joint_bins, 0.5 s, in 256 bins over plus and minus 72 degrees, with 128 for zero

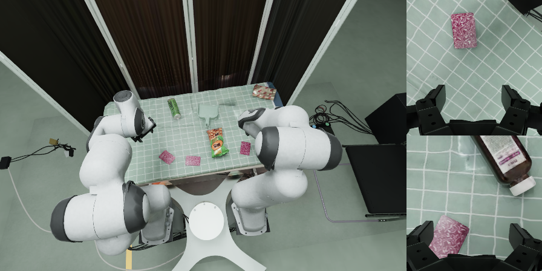R joints 5 -7 -17 -164 33 168 -96, 383 -342 108, 23 10 -97, 13 -99 -8, 84. L joints 7 -30 -4 -158 -3 128 96, 356 266 233, -1 0 -100, -69 73 0, 64. Camera -164 -11 1188, 46 -2 -89, -8 -100 -2

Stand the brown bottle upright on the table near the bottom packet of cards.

111 151 130 158 160 99 34 253 128 128 128 128 128 128 128 192
